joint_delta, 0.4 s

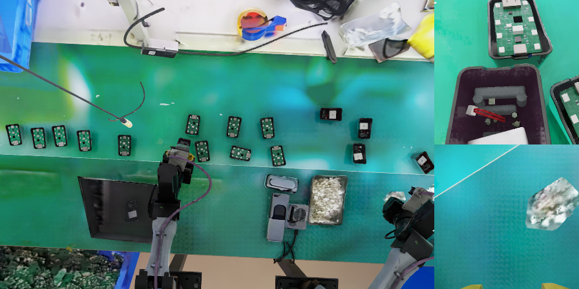R joints -38 92 83 -57 -4 -7, 304 -453 178, 36 -19 -91, -50 -87 -1, 26. L joints 0 94 50 1 7 7, 429 208 88, 73 -13 -67, -18 -98 0, 43. Camera 374 98 1489, 7 0 -100, 5 -100 1

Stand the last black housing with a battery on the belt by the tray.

R500500500500500500501 L374491634350496493485
